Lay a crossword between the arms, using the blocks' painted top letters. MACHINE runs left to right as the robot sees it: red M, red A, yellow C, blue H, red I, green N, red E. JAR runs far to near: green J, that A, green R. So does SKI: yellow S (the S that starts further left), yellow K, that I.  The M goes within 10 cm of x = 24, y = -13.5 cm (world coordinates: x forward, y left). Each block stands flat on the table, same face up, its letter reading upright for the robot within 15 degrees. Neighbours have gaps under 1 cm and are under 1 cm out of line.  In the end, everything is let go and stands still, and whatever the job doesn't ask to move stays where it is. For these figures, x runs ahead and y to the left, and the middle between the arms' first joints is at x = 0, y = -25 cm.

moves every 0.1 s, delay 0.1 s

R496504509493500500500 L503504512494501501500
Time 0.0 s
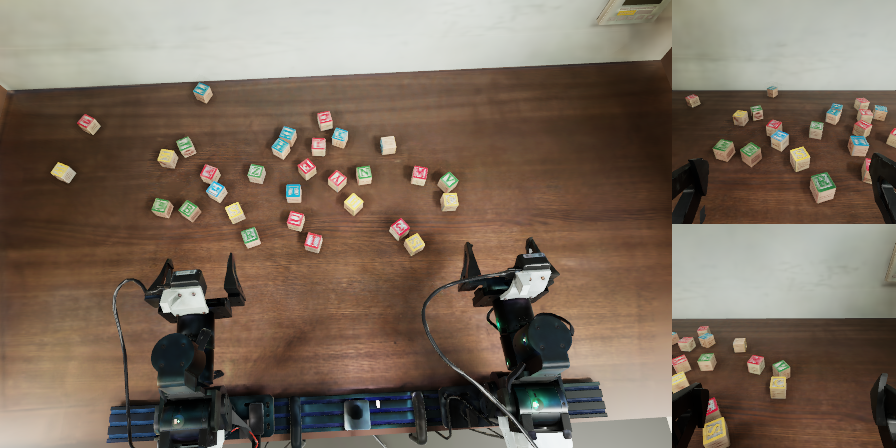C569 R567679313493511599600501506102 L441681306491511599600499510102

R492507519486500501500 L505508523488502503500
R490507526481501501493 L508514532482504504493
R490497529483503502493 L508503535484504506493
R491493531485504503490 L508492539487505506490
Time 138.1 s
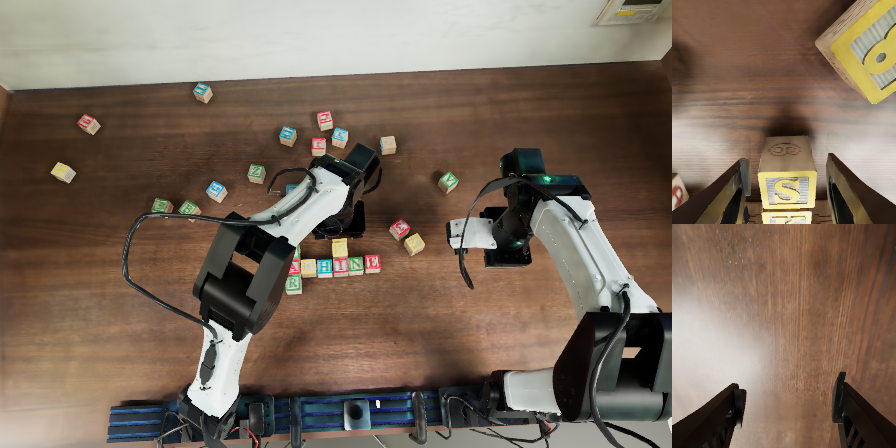C569 R570701315500600500498500600058 L499722330501600499600499507049

hold
L503486505503500498500
L506473510505500497500
L506458511505500497500
L508444513506500496500
L502441512508500495500
L495441509508499495500
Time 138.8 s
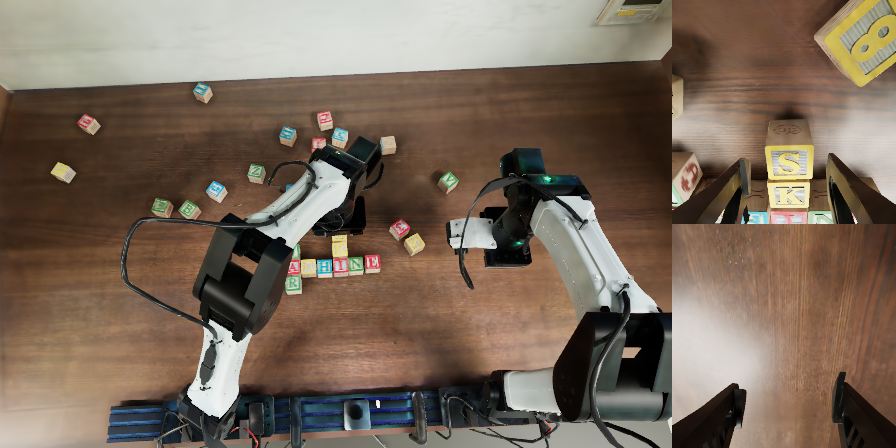C569 R570701315500600500498500600058 L499714329499600496600501507049

L486443504508499496500
L481446504508499496500
L471452502508499496500
L464459498507499497500
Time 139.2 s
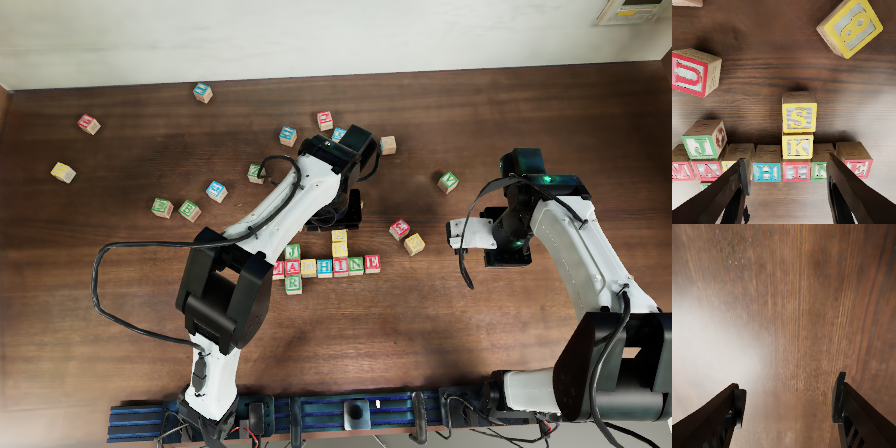C569 R570701315500600500498500600058 L494702328501600500600499509049

L460468492505500498500
L459474490503501499500
L458479488503501499506
L457482488504501499506
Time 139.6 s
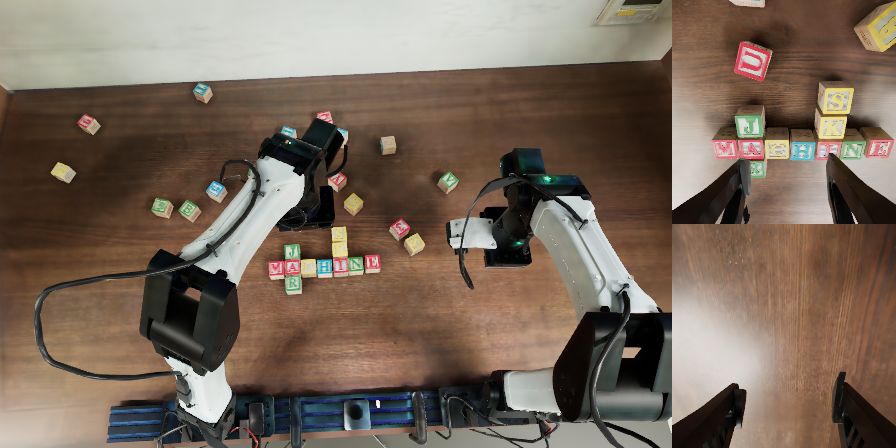C569 R570701315500600500498500600058 L482697324501600500599499511052

L458483487504501499500
L459484489504502499500
L459487490505502499500
L459489490505502499500
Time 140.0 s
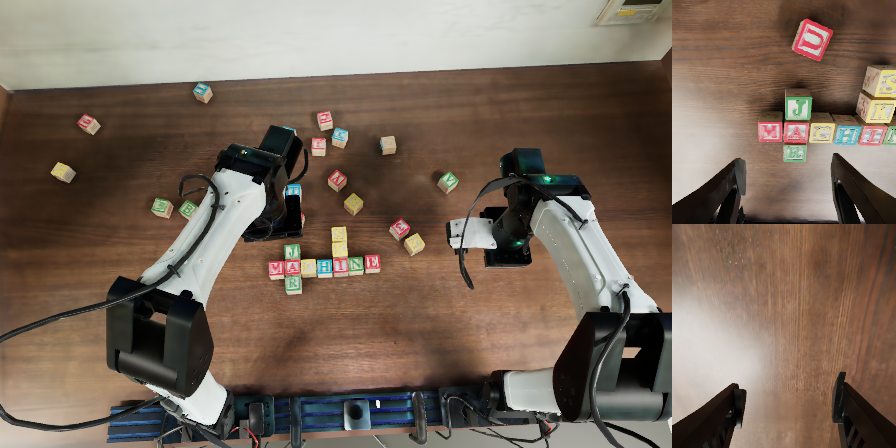C569 R570701315500600500498500600058 L470695319501600500599499513055

L459490489505502499500
L459490489505503500500
L460491489505503500505
L460492489505503500505
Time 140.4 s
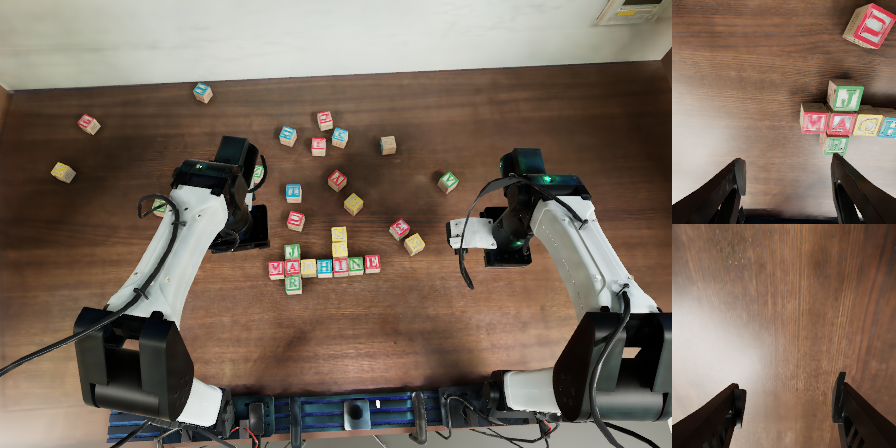C569 R570701315500600500498500600058 L455695314501600500599499515057

L460494489504503500500
L460495488504503500500
L473494493505504500500
L477493494505504500500
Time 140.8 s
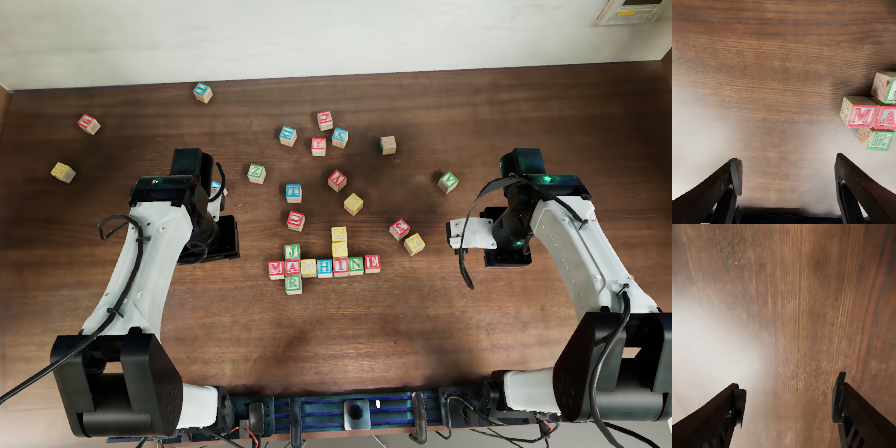C569 R570701315500600500498500600058 L444696310501600500599499516059

L478493495505503500500
L480493495504502500500
L488499498503502500500
L494503500503503500500
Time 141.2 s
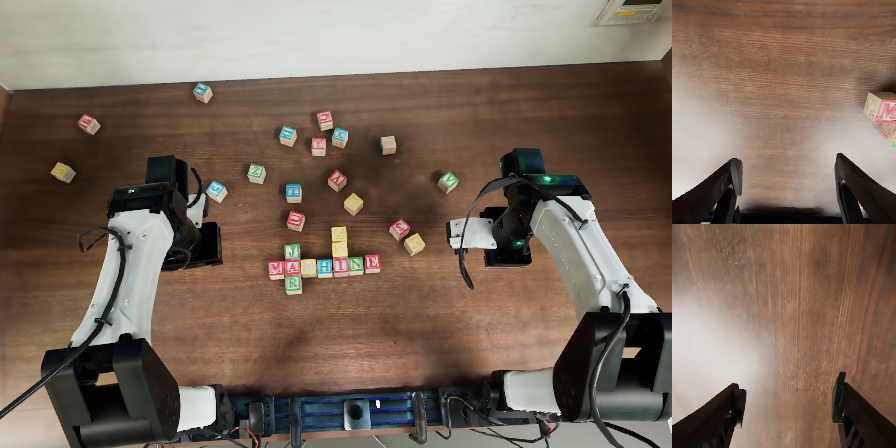C569 R570701315500600500498500600058 L437697308501600500599499515059

L496505499502502500500
L497504499
L497504500501500500500
L497504500
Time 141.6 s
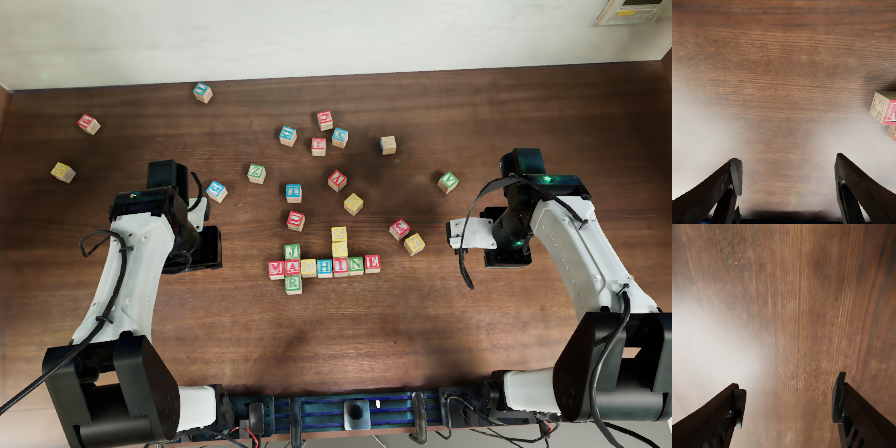C569 R570701315500600500498500600058 L437699308501600500599499513059

L496505500500500500500
L497507499499500500500
L497507500
L497504500
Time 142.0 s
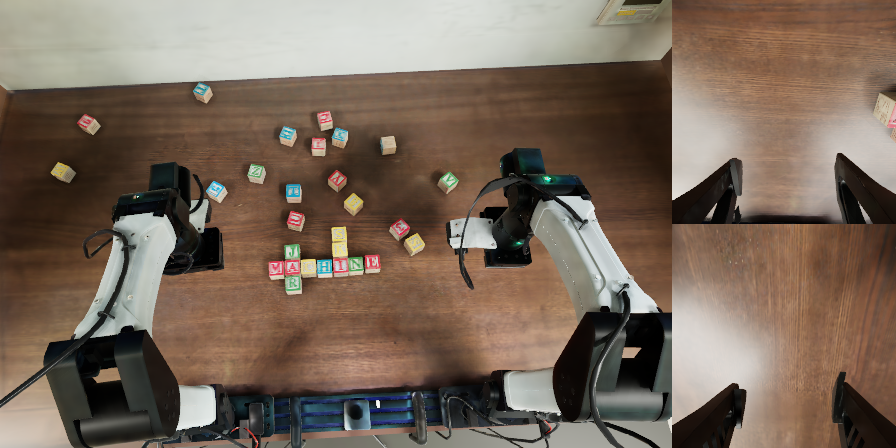C569 R570701315500600500498500600058 L437702307501600499599499514059

L497500501
L497499501
L497498501
L497499501
L497499501
L497499501
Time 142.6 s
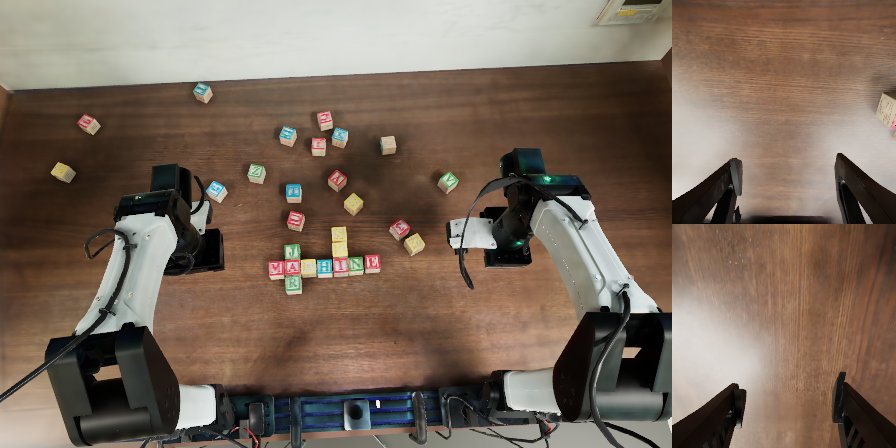C569 R570701315500600500498500600058 L437703307501600499599499514059

L497498500
L498498500
hold
hold
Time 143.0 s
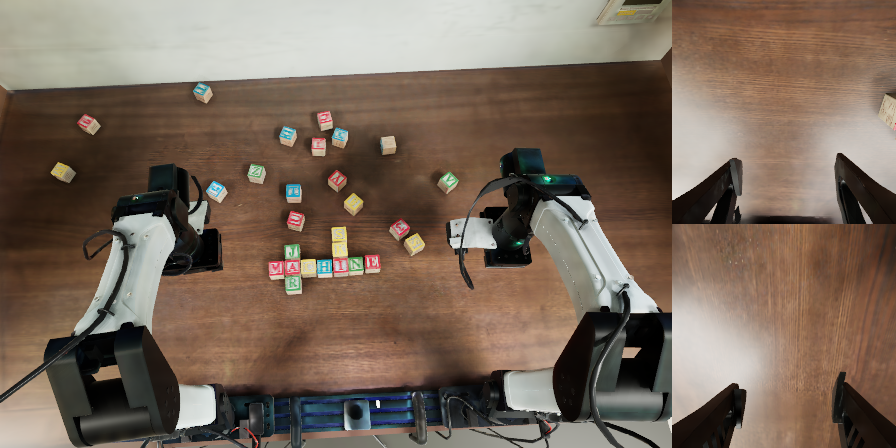C569 R570701315500600500498500600058 L437703307501600499599499514059

hold
hold
hold
hold
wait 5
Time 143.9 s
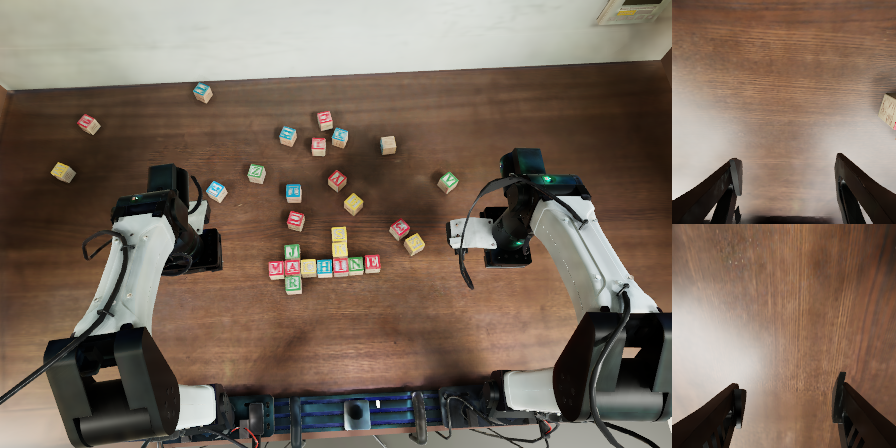C569 R570701315500600500498500600058 L436702307501600500599499513059

hold
hold
hold
hold
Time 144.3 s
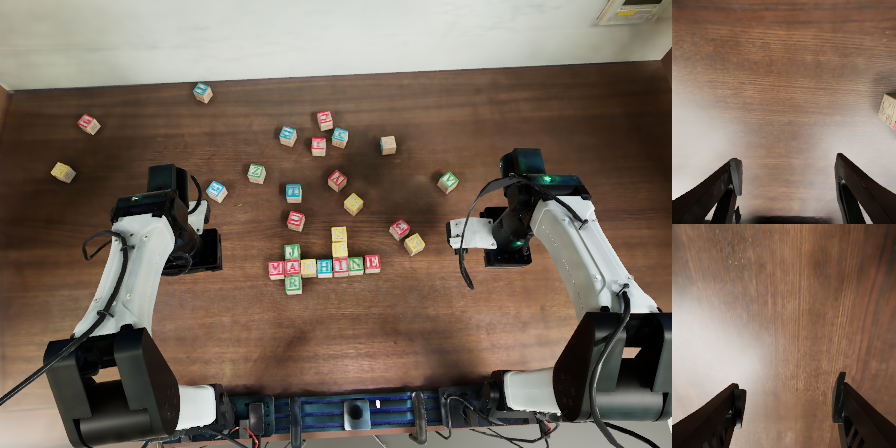C569 R570701315500600500498500600058 L436702307501600500599499513059

hold
hold
hold
hold
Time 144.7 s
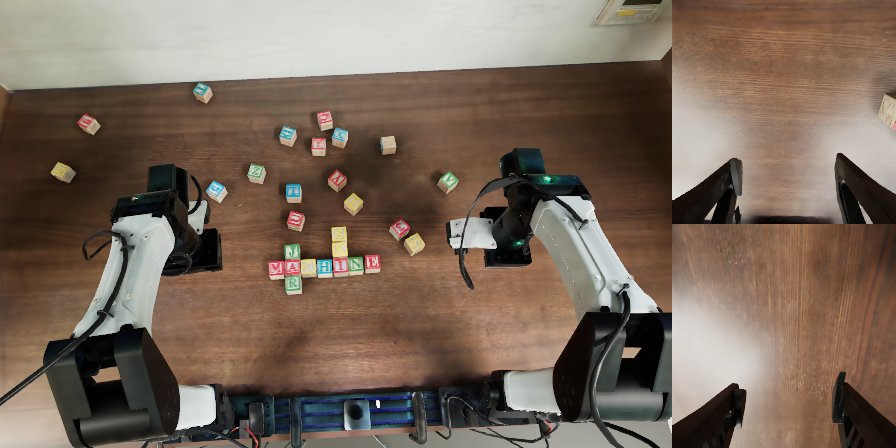C569 R570701315500600500498500600058 L436702307501600500599499513059

done
